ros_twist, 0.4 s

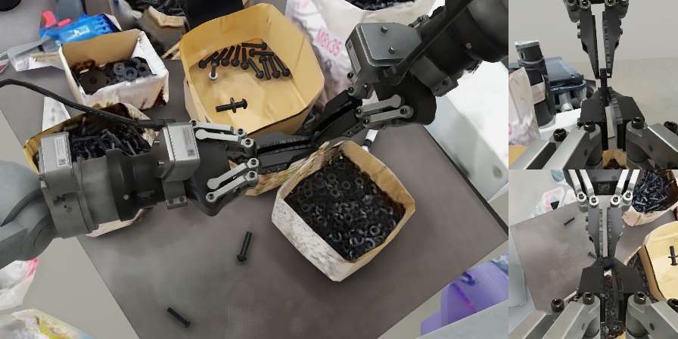R 311 -47 270, 9 54 -84, 99 -15 0, 10. L 312 -37 246, -15 -99 7, -99 15 0, 5. Camera 68 187 860, 35 -24 -90, -38 -92 10

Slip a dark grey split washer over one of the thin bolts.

right_twist: {linear: {x: 0.000, y: 0.000, z: 0.000}, angular: {x: -0.01, y: 0.00, z: 0.00}}
right_gripper: {position: 0.022}
left_twist: {linear: {x: 0.000, y: 0.000, z: -0.001}, angular: {x: 0.00, y: 0.00, z: 0.00}}
left_gripper: {position: 0.000}
